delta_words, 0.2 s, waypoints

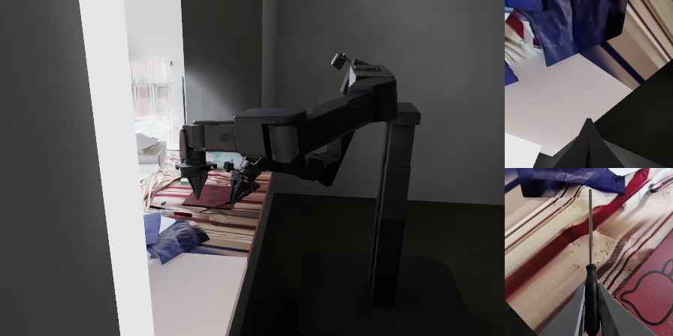R -65 630 1411, -52 78 -34, -55 0 84, 13. L -154 504 1155, 2 98 -17, 89 6 45, 0. Camera 686, 0 34 94, 100 0 0

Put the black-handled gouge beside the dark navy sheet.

R right 5 down 16 near 24 ccw 2 close 13 L right 0 tipaway 0
